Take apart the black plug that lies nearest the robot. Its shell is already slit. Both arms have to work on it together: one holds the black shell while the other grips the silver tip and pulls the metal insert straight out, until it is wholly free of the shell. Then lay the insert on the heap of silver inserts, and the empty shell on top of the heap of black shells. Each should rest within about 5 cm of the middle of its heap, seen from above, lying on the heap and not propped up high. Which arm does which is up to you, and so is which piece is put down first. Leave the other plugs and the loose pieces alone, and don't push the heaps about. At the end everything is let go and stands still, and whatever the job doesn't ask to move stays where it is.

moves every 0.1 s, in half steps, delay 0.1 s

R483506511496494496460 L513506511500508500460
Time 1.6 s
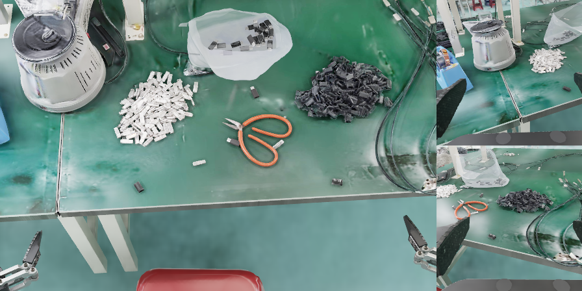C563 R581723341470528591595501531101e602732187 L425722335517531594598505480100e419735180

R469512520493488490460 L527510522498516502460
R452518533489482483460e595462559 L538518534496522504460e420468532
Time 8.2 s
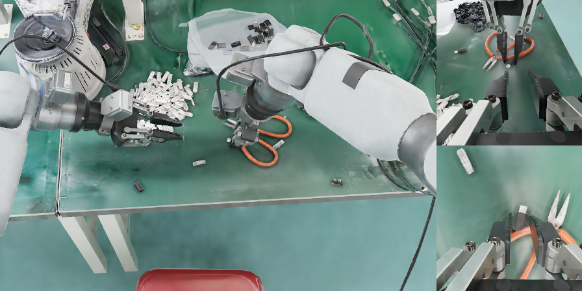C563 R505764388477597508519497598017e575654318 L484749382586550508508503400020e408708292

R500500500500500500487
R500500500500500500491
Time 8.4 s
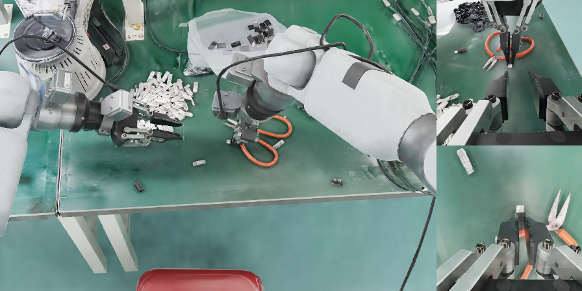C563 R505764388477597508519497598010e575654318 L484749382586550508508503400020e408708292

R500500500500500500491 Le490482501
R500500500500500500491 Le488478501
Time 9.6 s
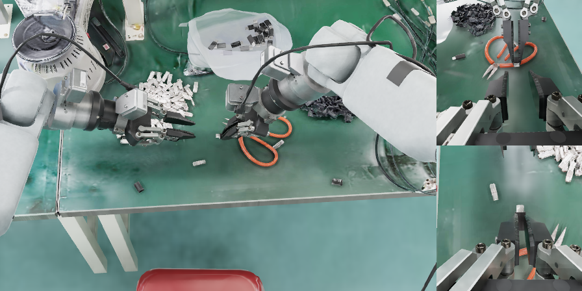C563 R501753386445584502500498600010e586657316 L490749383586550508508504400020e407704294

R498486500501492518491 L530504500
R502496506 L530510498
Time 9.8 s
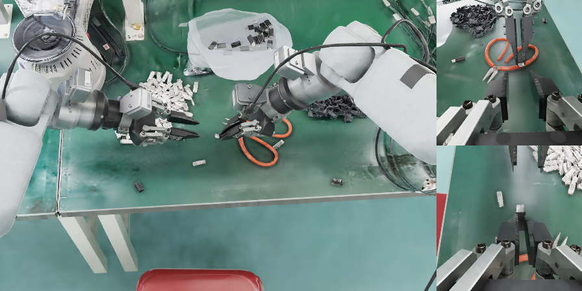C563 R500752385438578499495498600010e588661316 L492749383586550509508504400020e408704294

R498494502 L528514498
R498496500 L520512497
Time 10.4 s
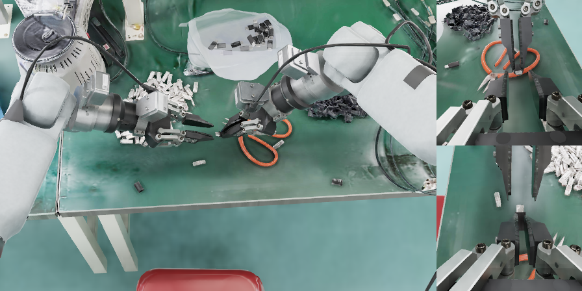C563 R500751385437578500496497600010e589661316 L498752383586550508507503400020e410704296

L512504499
L512506499
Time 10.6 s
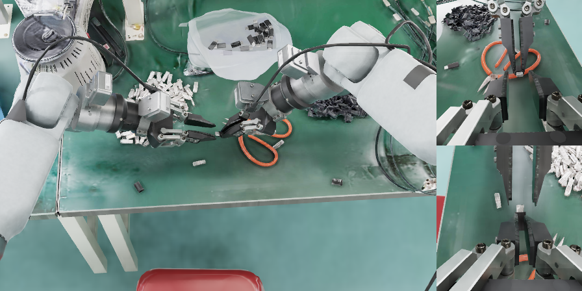C563 R500751385437578500496497600010e589661316 L499752383586550508508504400020e410704296

L510506499
L506506496
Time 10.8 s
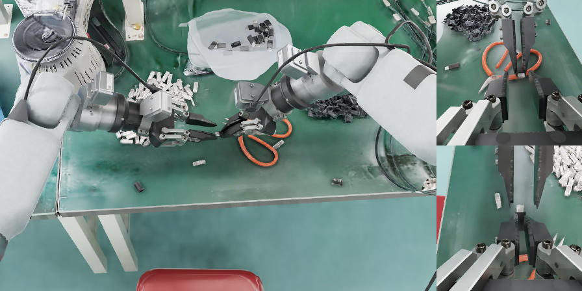C563 R500751385437578500496497600010e589661316 L500752383586550508508504400020e411704296

L502504498
L500504498
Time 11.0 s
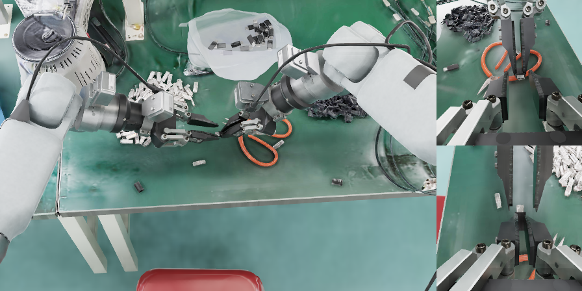C563 R500751385437578500496497600010e589661316 L500752383586550508507504400020e411704296

L500504498
L500504498
hold
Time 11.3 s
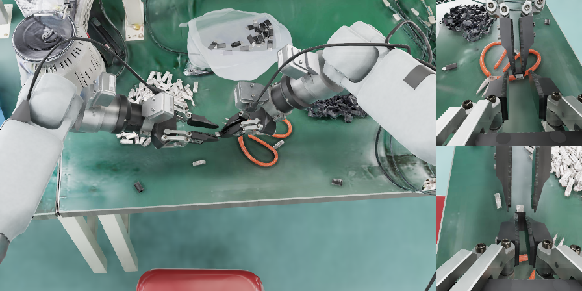C563 R500751385437578500496497600010e589661316 L500753383586550508507503400020e411704296

hold
hold
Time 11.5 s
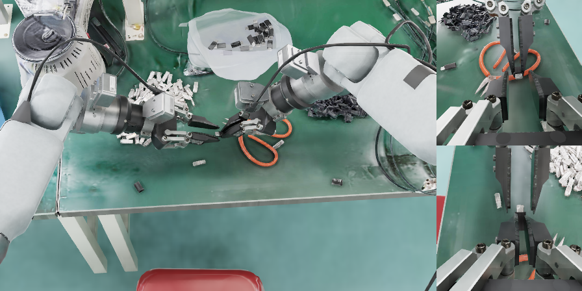C563 R500751385437578500496497600010e589661316 L500753383586550508507503400020e411704296

hold
hold
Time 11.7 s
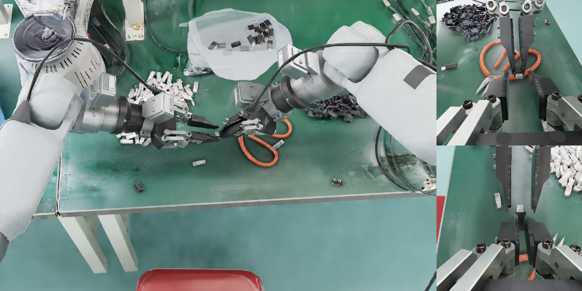C563 R500751385437578500496497600010e589661316 L500753383586550508508503400020e411704296

hold
L500498500
L500498498
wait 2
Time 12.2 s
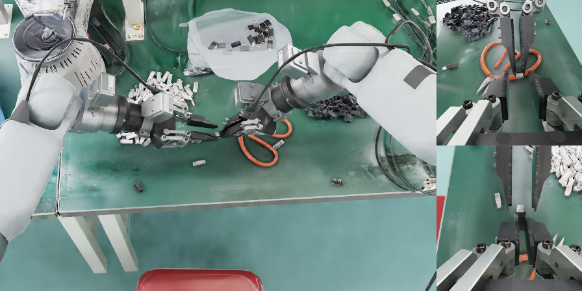C563 R500751385437578500496497600010e589661316 L500753383586550508508503400020e410704296

hold
hold
L500500500498500500480
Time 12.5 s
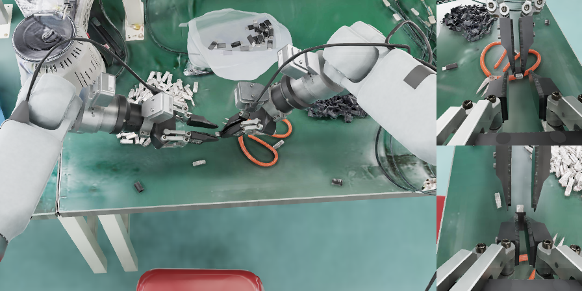C563 R500751385437578500496497600010e589661316 L500753383586550508508503400020e410704296

L500500500498500500480
L500500500500500500488
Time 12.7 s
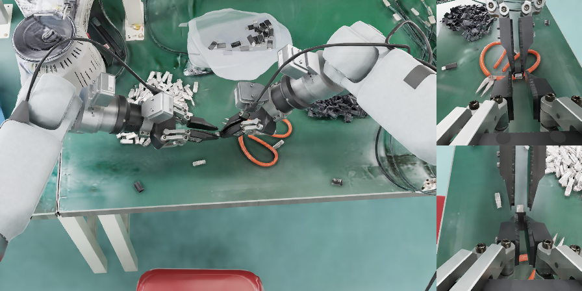C563 R500751385437578500496497600010e589661316 L500753383586550508508503400009e410704296

L502500500500500500495
L502500500500500500495
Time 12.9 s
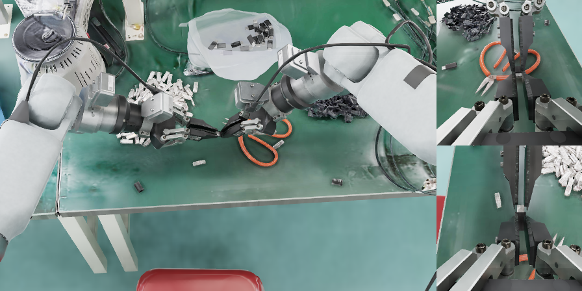C563 R500751385437578500496497600010e589661316 L500753383586550508508503400006e410704296

L500500500500500500495
L494498500
L490494499e490486499
L482492499e486482499
L478490499
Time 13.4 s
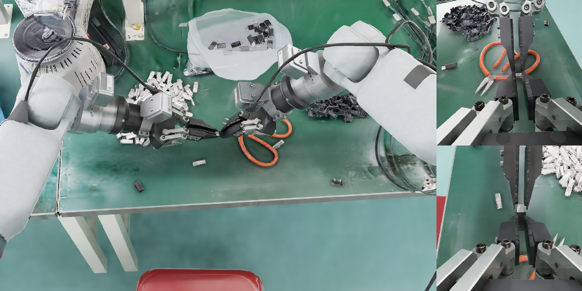C563 R500751385437577499496497600010e589661316 L499752382586550508508502400006e410703296

L480490499
L488494499
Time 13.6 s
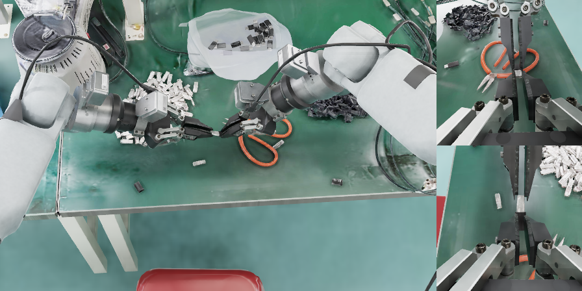C563 R500751385437577500496497600010e589661316 L497751382586550508508503400006e408702296

L488494499
L486494497
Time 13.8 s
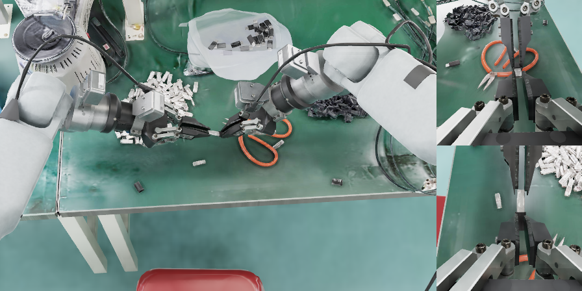C563 R500751385437577499496497600010e589661316 L497751382586550508508503400006e408701296

L482492499
L488492499
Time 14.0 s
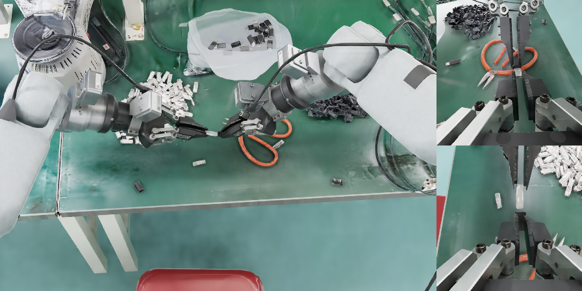C563 R500751385437578499496497600010e589661316 L495750382586550508508502400006e407701295

L494494502
L496496502
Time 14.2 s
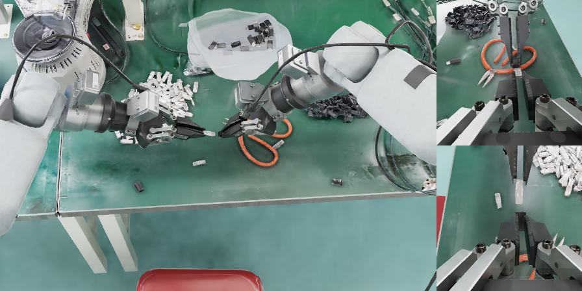C563 R500751385437578500496497600010e589661316 L494750382586550508508502400006e407701295

L498496502e496490502
L498496502e496490502
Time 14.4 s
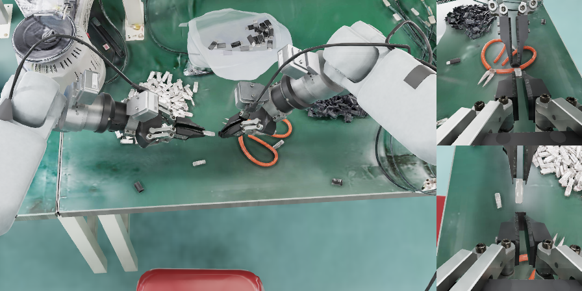C563 R500751385437578500496497600010e589661316 L494750382586550508508502400006e407700295

L496500502
hold
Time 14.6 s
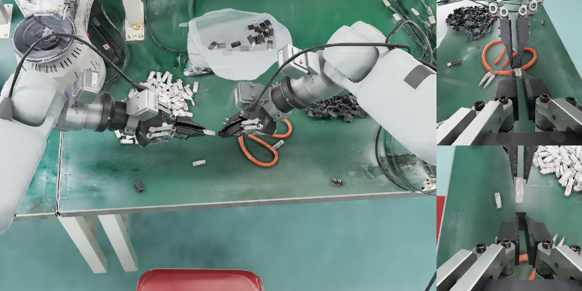C563 R500751385437578500496497600010e589661316 L494750382586550508508503400006e407700295

hold
hold
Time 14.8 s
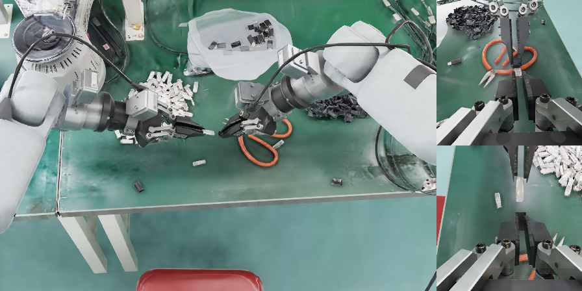C563 R500751385437578500496497600010e589661316 L494750382586550508508503400006e406700295

hold
hold
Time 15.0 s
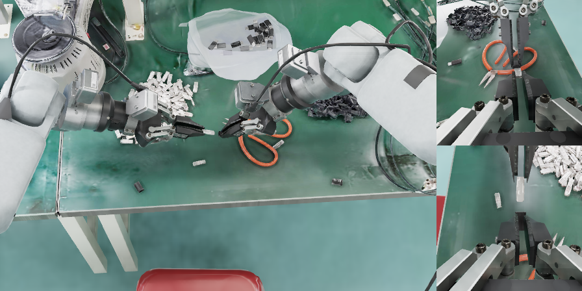C563 R500751385437578500496497600010e589661316 L494749382586550508508503400006e406700295

hold
hold
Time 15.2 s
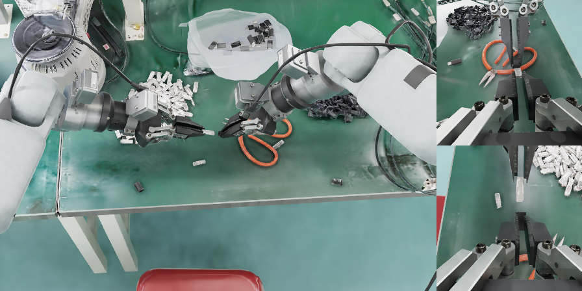C563 R500751385437578500496497600010e589661316 L494749382586550508508503400006e406699295

R523498511498504496491 L490502507500492500495
R547496523498510492491 L481506515500486500495
R564492536498516492491 L475510515500482498495
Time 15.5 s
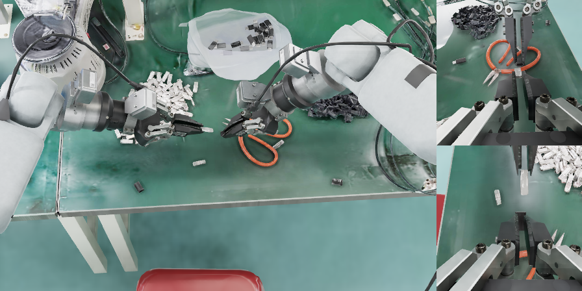C563 R503751386438579500497498600010e589661315 L493750384586550512512503401006e405700294

R570490538498518492491 L477508515500480498495
R572492538499516490491 L475508515500480498494
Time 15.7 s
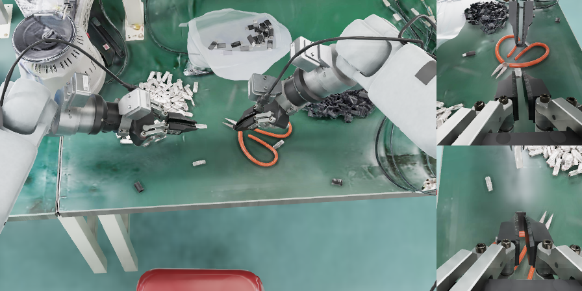C563 R509751390441581503503499600010e591660315 L490750386585550518519503402006e402700291

R547492525500510494491 L488504507500488498495
R547492525500512494491e518506493 L487506509500488498494
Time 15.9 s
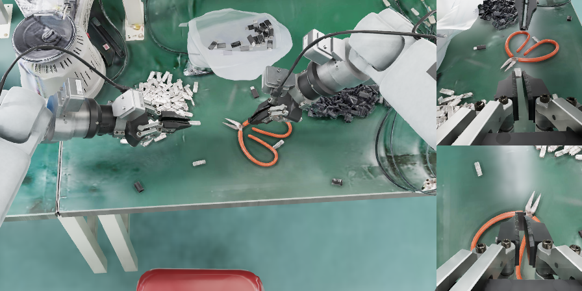C563 R515750393444582505507499600010e592659314 L488751388584549523525504403006e400701289

R558494529498514492491e518508493 L481506515500484498495
R564488536498516494491 L473510517500480498495
